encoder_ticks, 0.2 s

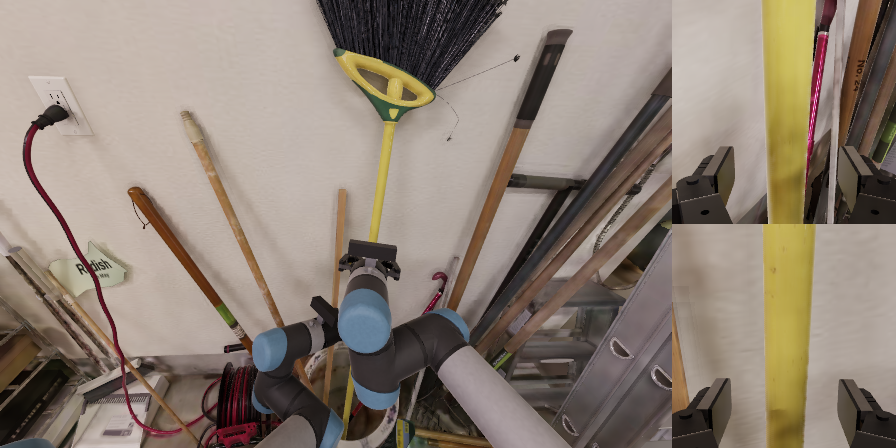R joints -158 -103 107 -157 -123 15, 484 -56 872, 90 -23 -37, -24 -97 1, 56. L joints -220 -96 133 -192 -105 -1, 448 -35 660, 50 -76 -41, -80 -59 13, 56. Camera 19 72 1287, 83 -7 -56, -5 -100 4
251,871,3262,260,647,2215,56,-455,956,3560,-135,850,2034,56

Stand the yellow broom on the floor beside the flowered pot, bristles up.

242,877,3262,251,658,2214,22,-460,969,3554,-146,853,2030,23
